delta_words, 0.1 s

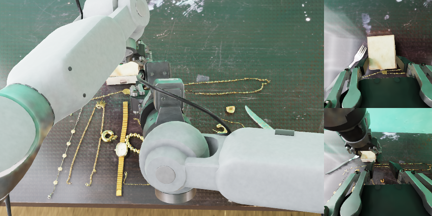R -15 796 562, -9 58 81, 100 1 10, 45. L -82 867 645, -4 94 34, 100 1 9, 69. Camera 885, 0 85 53, 100 0 0

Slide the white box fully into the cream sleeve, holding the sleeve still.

R left 2 down 1 near 2 tipaway 0 close 1 L down 3 tipaway 0 open 13
